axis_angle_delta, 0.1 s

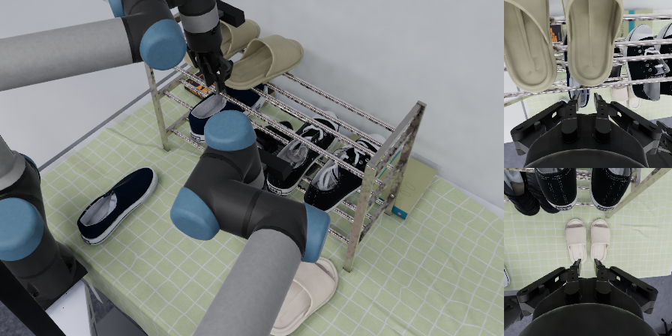R 303 -109 261, 10 -13 -99, 0 -99 13, 28. L 495 169 364, 7 -8 -99, -10 -99 8, 30. Camera -90 -412 1065, 49 40 -78, 63 -78 0

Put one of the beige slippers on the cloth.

right position: 0.0 0.0 0.0; rotation: -0.23 0.97 -0.03 0.1; gripper: 2.8
left position: 4.1 0.6 3.9; rotation: 0.77 -0.55 0.32 4.5; gripper: 3.0
